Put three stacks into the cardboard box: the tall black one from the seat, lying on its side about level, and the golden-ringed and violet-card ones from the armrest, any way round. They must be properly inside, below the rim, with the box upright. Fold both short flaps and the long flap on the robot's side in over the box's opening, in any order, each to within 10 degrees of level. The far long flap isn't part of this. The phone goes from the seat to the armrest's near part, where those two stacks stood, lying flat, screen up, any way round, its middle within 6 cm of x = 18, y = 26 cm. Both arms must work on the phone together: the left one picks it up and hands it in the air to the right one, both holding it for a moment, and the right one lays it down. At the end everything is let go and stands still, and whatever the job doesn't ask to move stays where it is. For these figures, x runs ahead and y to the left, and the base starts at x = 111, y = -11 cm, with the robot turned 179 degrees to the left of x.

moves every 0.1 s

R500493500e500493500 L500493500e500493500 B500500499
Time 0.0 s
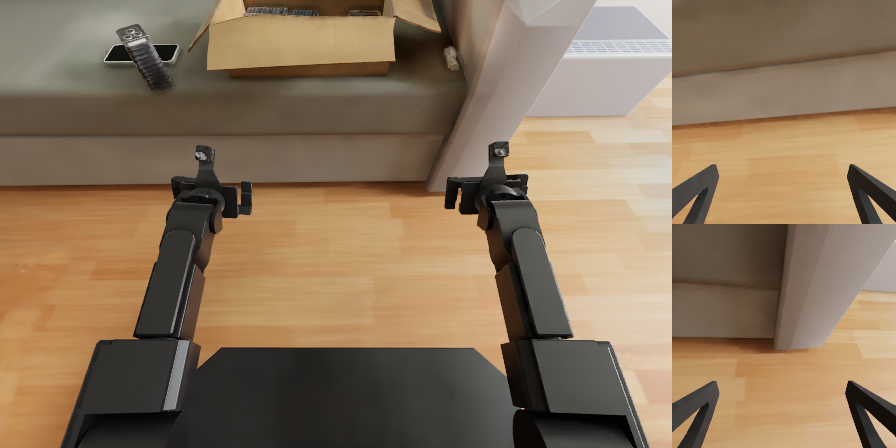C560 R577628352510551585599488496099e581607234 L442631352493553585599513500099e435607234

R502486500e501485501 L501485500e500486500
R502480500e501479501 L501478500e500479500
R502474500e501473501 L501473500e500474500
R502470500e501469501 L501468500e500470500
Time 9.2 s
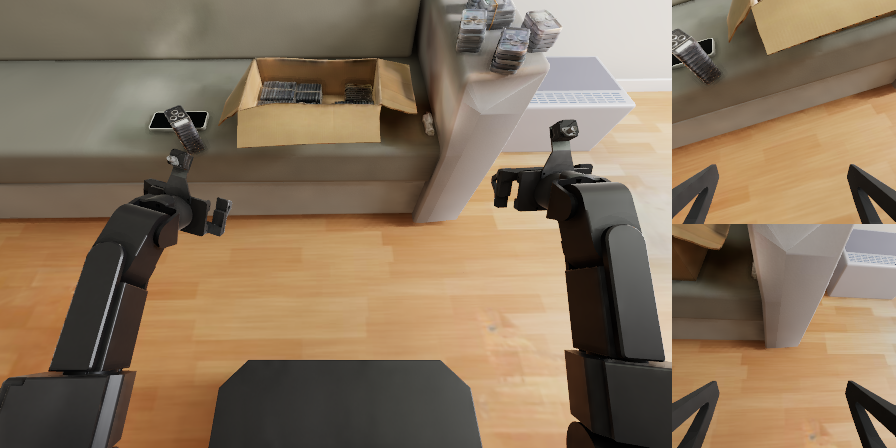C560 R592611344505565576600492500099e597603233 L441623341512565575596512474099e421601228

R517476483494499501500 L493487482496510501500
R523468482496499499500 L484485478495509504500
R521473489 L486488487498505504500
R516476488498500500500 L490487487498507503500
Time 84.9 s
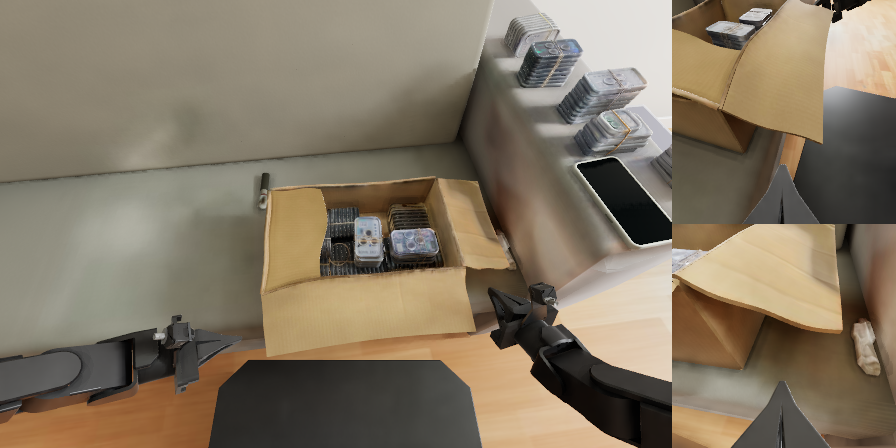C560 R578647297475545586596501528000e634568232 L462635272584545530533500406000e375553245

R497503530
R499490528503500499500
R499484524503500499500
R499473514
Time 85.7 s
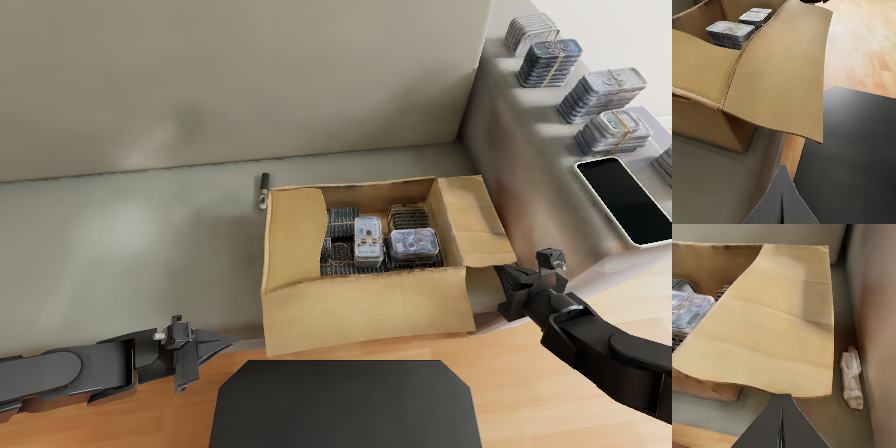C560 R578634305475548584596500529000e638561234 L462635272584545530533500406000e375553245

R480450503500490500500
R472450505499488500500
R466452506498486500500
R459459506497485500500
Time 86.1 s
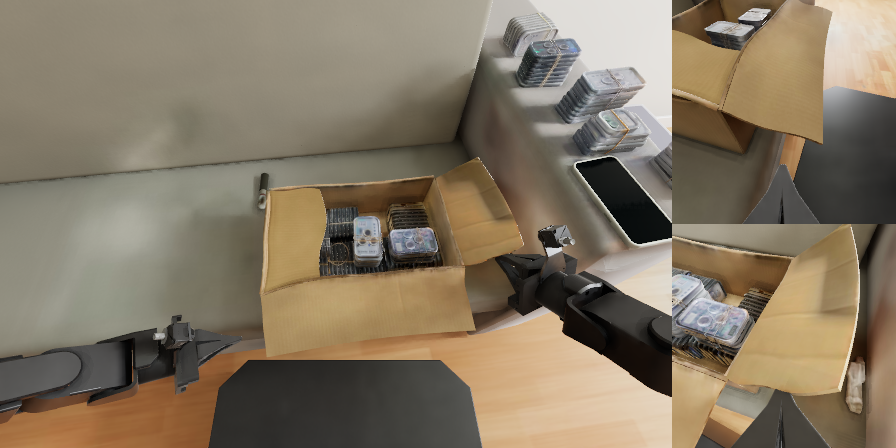C560 R572623305467558574591499542000e641552237 L462635272584545530533500406000e375553245

R456465506497484498500
R454475509496484498500
R453483511496484498500
R455492514497485497500
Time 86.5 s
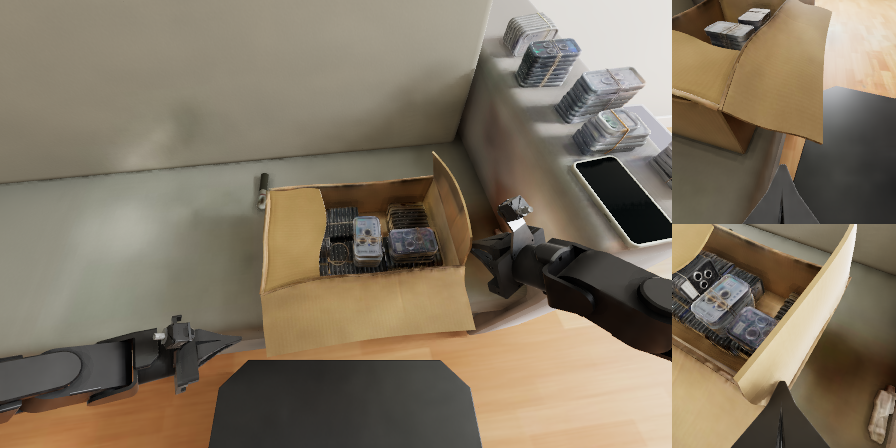C560 R556618307456568559580500560000e639554245 L462635272584545530533500406000e375553245

R461501514497486496500
R468512515496487495500e481521525
R476520516496488493500e480519525
R482519514498493495500
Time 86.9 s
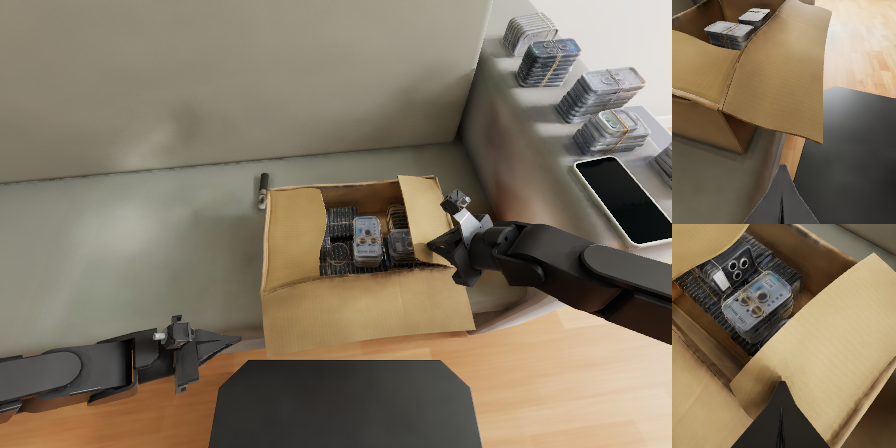C560 R543624310450575544568502574000e632563254 L462635272584545530533500406000e375554245

R488515513500496497500
R495512505500498498500 L502515500
R500508504 L505530500
R501503503 L505534499
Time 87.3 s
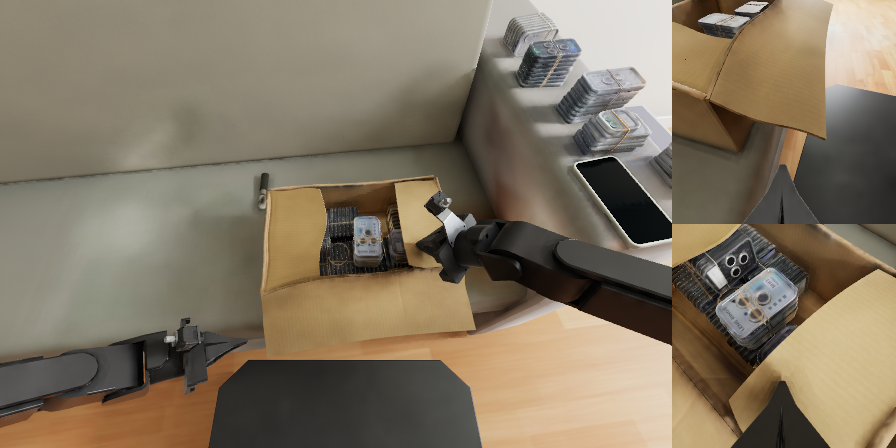C560 R540628312451576542566502575000e628566257 L464642272585544529533500406000e377558246

R501504502 L508529501
R501506502 L511526504
R501504502 L521516505
R501502501 L526506504
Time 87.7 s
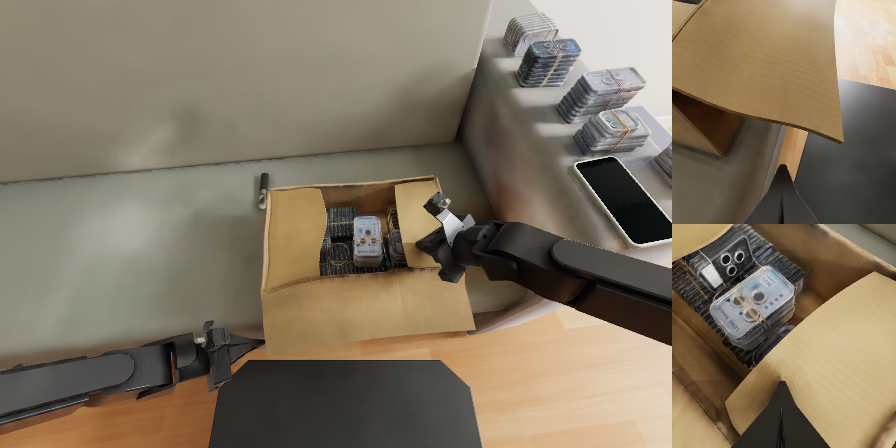C560 R540629312451576542566501575000e628566257 L470650273584545530533500406000e382567248

R502488500 L522492504
R503476501 L520483504
R507458502502498500500 L514467503
R513444505503497501500 L508456502
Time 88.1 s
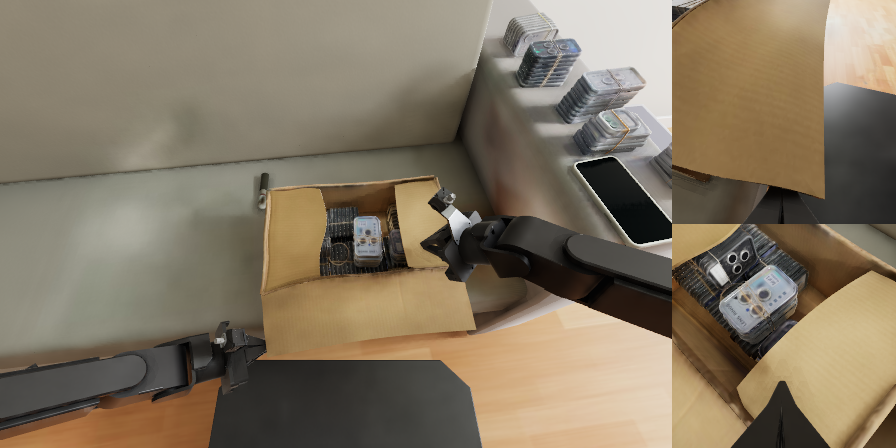C560 R543623311452578539566503575000e631561256 L476646271584547528532499405000e383567248

R524440510505494501529 L501450507
R530445510505491501529e525457485 L501448511503499498500e483474492
R542452512504490499540e524454481 L502449517503498499500e486475493
R547454515504490499539 L502449520502496500500
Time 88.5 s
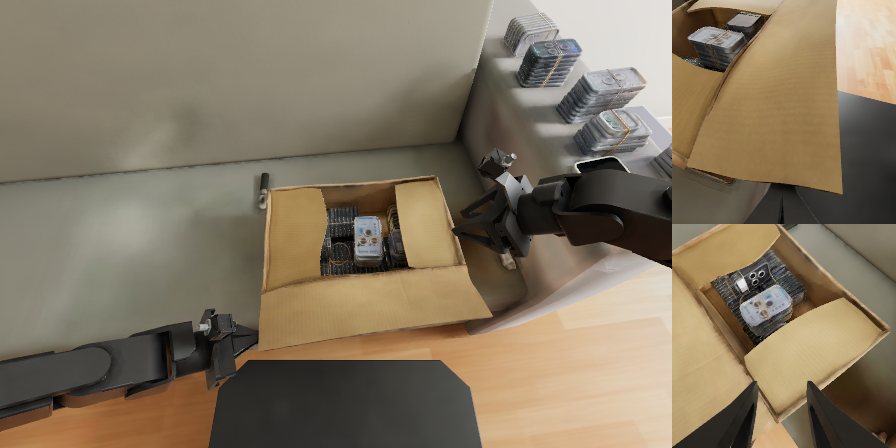C560 R553604311443576531551504586046e640546251 L474632274581550530535499406000e377559246

R547463519504493498540 L503458520501496501500
R544471520503496497540 L504462522502497501500
R536475515502496498529 L504467523501497501500
R525480513502498499514 L504473518502498500500
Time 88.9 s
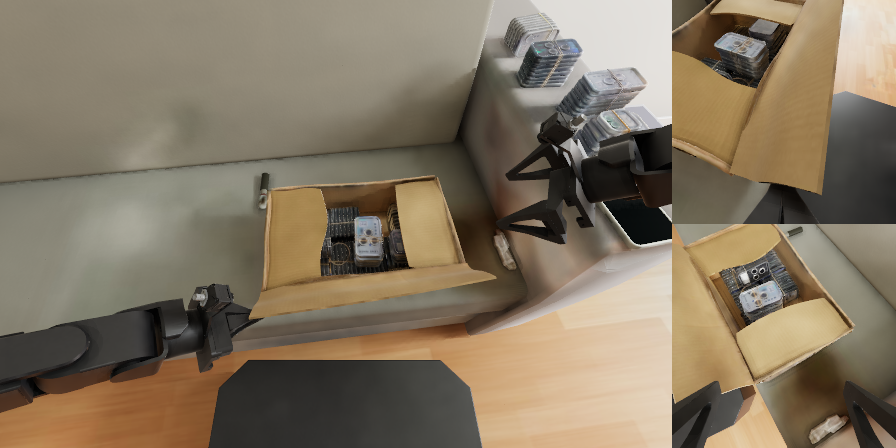C560 R567594315440576526542502591097e643535248 L474623280576556533540499408000e375553246

R517488511502501498500 L503475526502496502500
R507495505 L501477533498493506500
R503495503 L501478530502495504500
R503495503 L509483530502496502500
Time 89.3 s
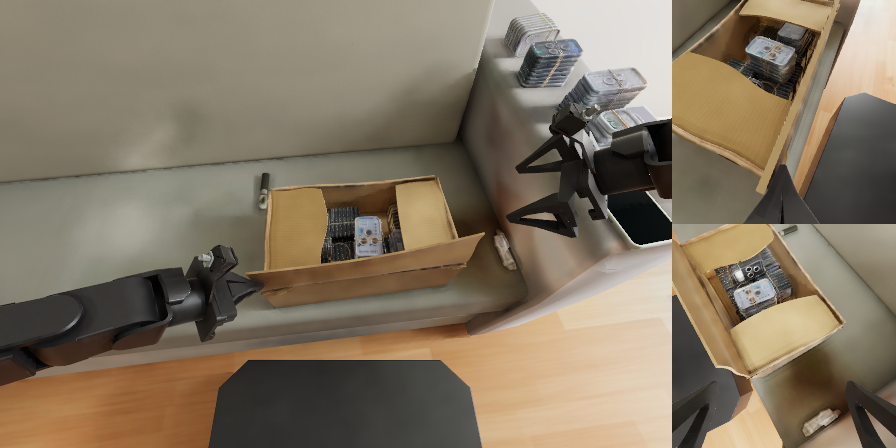C560 R569593316441577526542501591099e644534247 L472618289568563537547500412000e375552249

R503495503 L512492531497495506500
R503495503 L512489529501497502500
R503495503 L513493530501497501500
R503496502 L509507532497494506500
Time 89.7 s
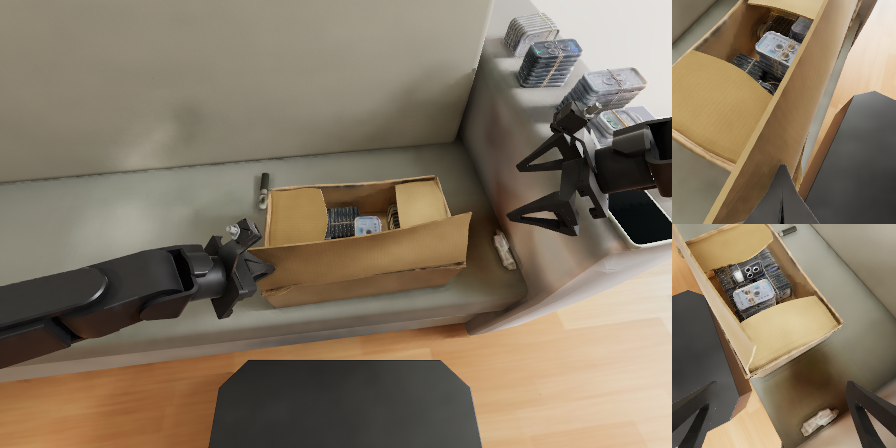C560 R569592317441576527543501591099e644534247 L477618298561570537552499415000e379557254

R502497501 L511502529500496503500e514517513
R501497501 L512505526500496503500e516518512
R501498501 L509514528497494506500
R501498501 L509512522498496503500
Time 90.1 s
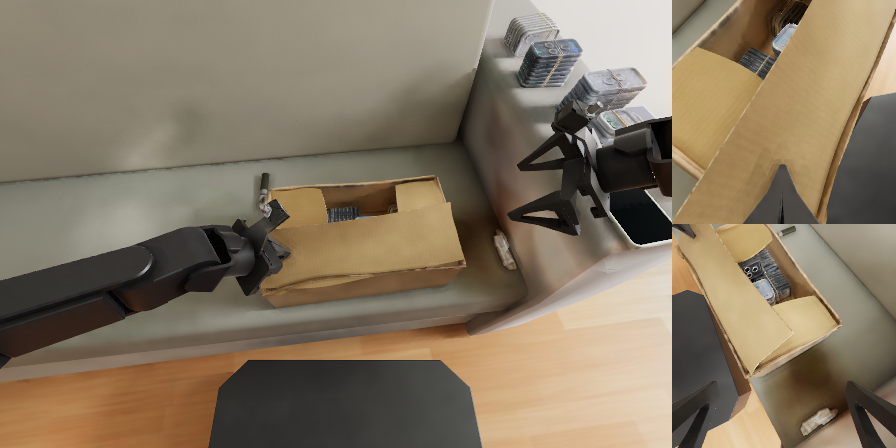C560 R569592317442577527543501590099e644534247 L482623306555575537556500417000e386565260

R501498501 L507506524500497502500
R501498501 L503510524498497504500
R501498501 L503510520499498503500
R501498501 L503506510
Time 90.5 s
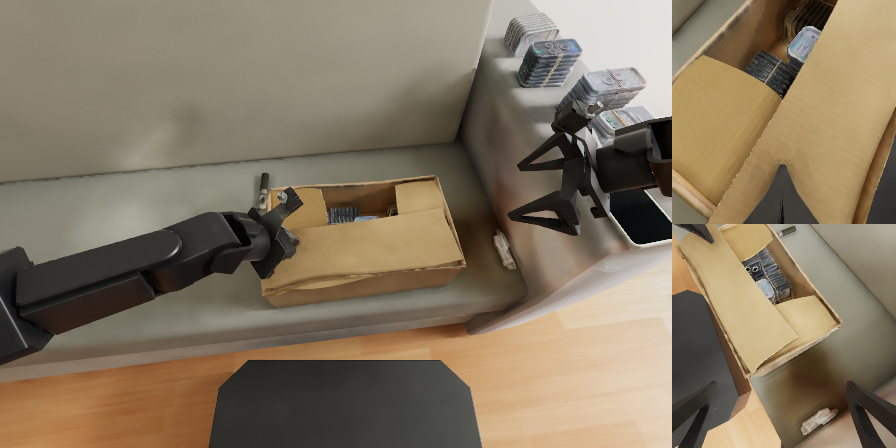C560 R569592317442577527543501590099e644534247 L484626313551577538559500419000e391568265

R501498501 L497507503
R501498501 L497507504
L498504503
L500501503
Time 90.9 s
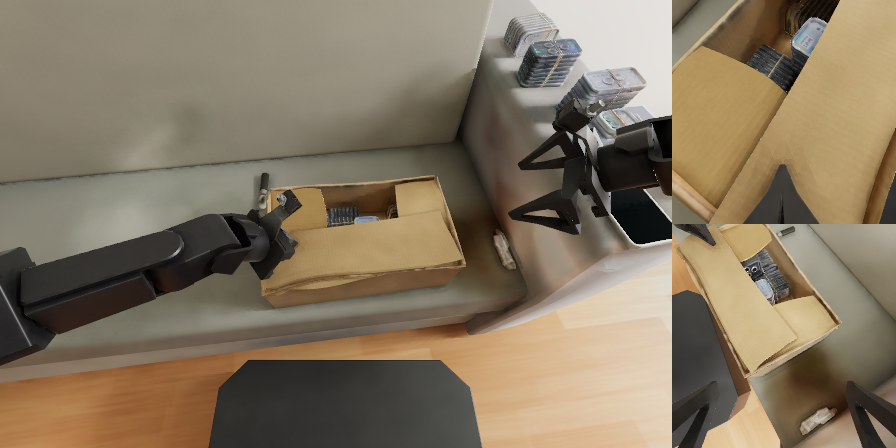C560 R570592317442576527543500590099e644533247 L483628313551578538559501419000e391568265

L500490501
L499481500
L492470496
L484461495503500498500
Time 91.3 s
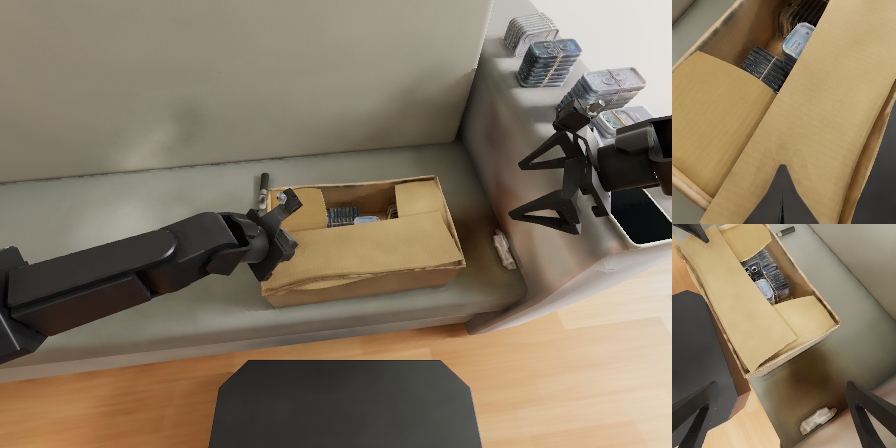C560 R570592317442576527543500590099e644533247 L483623310551578536558499419000e389566264

L481469498503499500500
L480475493502499500532
L479475487501500499532e479479479
L475477486501500500523
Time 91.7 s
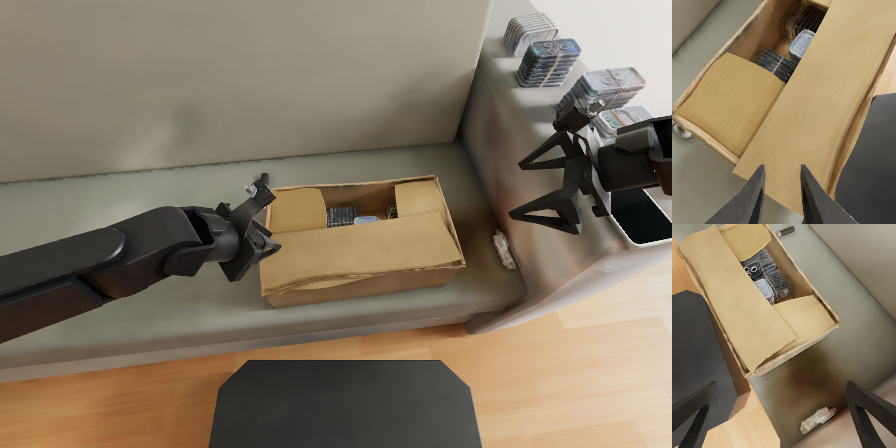C560 R570592317442576527543500590099e644533247 L474615307550578538559501419029e382558258

L473482483500499500539
L476482481501500499535
L474482482501500500520
L483488489
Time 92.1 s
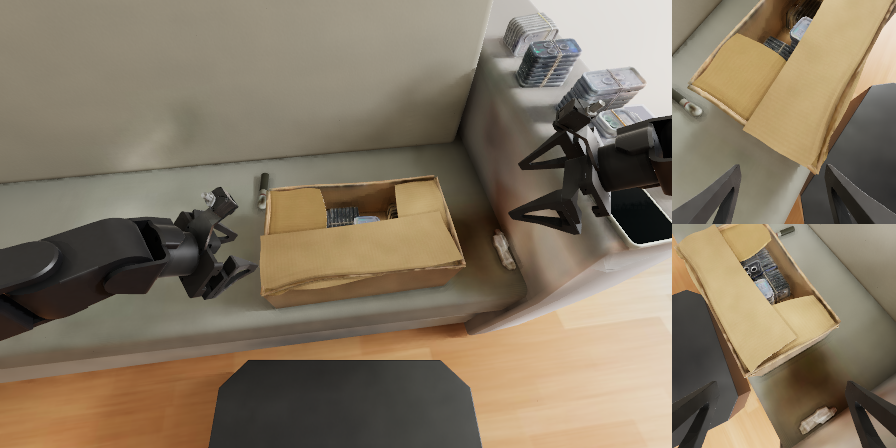C560 R570592317442577527543500590099e644533247 L465610301550578538560501420064e374549250

L488488492501500500535
L489488492501500499535
L486489490500500500521
L487491493
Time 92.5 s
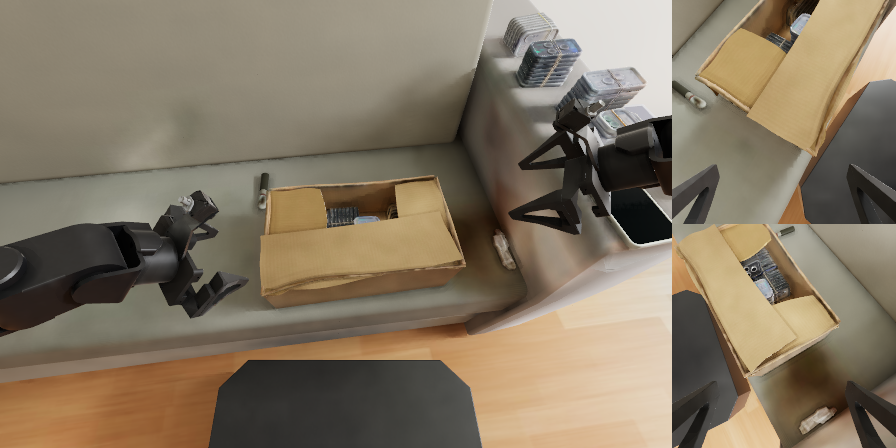C560 R570592317442577527543500590099e644533247 L461608297551577538559501419099e372543246

L491491494
L492492495
L493492496
L493492496
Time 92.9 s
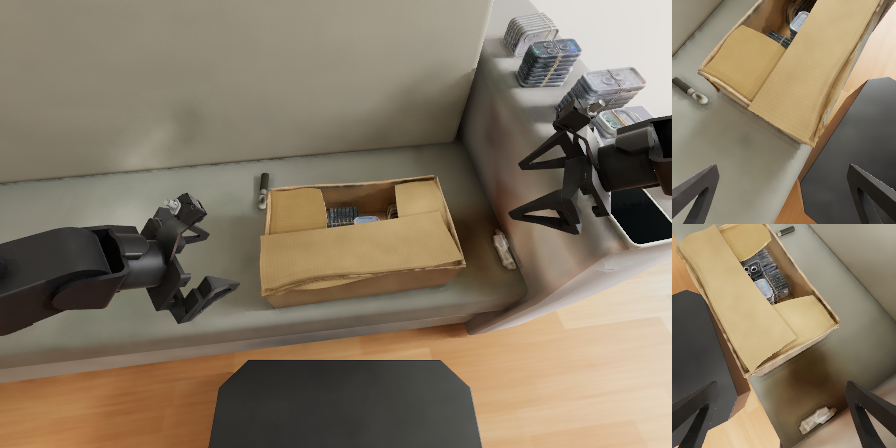C560 R570592317442577527543500590099e644533247 L458606296551577538559501419099e370540244

L493492495
L494493496
L496494498
L498494499
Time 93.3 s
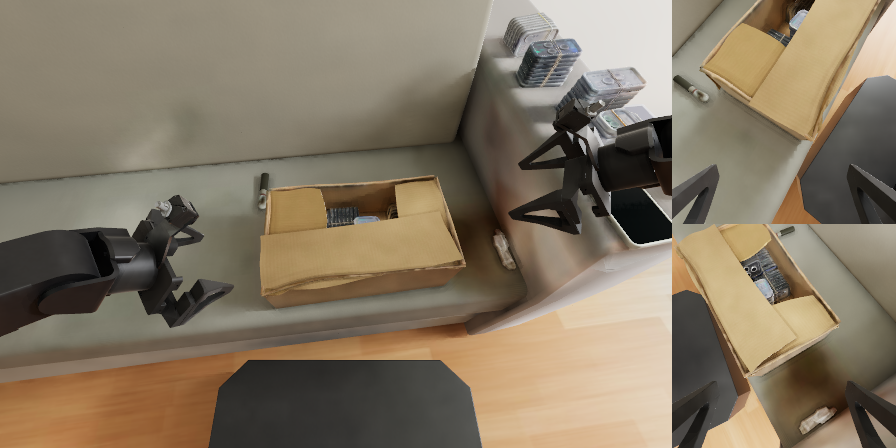C560 R570592317442577527543500590099e644533247 L457606294551577538559501419099e370537243

L498495500
L498495500
L499495500
L498495500
L498495500
L498495500
L498495500
L498495500
L499497500
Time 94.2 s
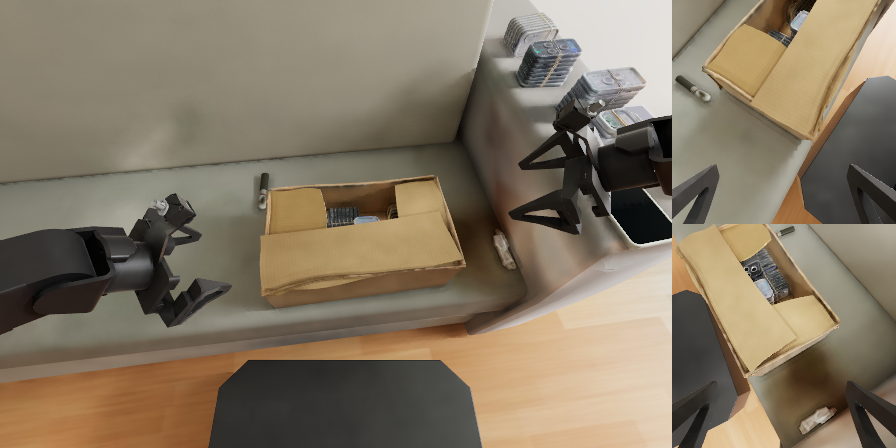C560 R570592317442577527543500590099e644533247 L456605294551577538559501420099e369537243

hold
hold
hold
hold
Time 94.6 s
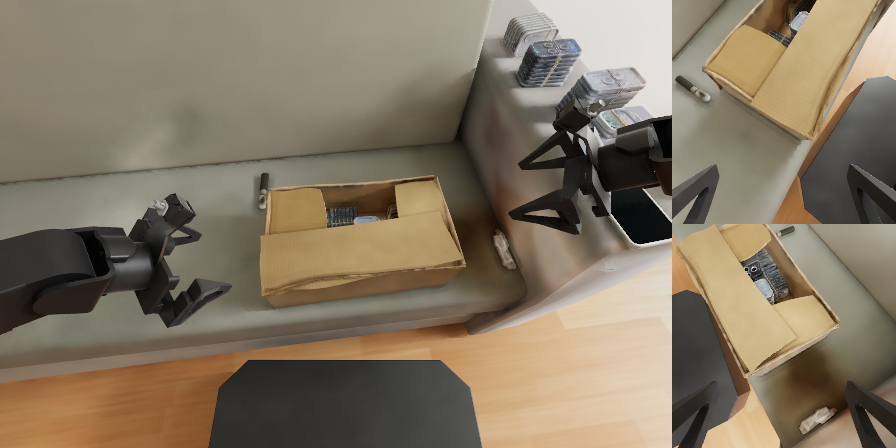C560 R570592317442577527543500590099e644533247 L456605294551577538559501419099e369536242

hold
hold
hold
hold
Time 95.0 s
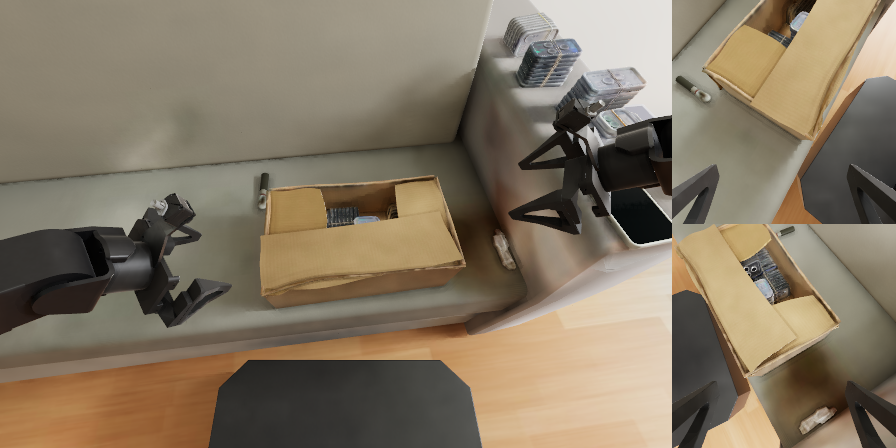C560 R570592317442577527543500590099e644533247 L456605294551577538559501419099e369536242

hold
hold
hold
hold
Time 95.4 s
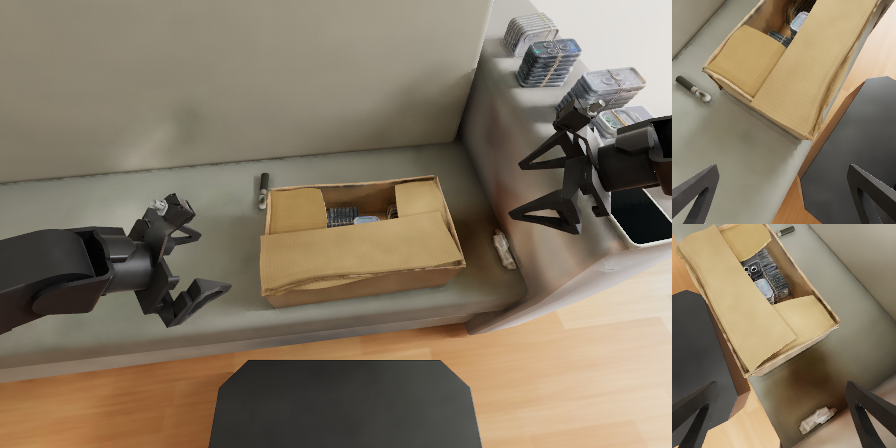C560 R570592317442577527543500590099e644533247 L456605294551577538559501420099e369536242

done
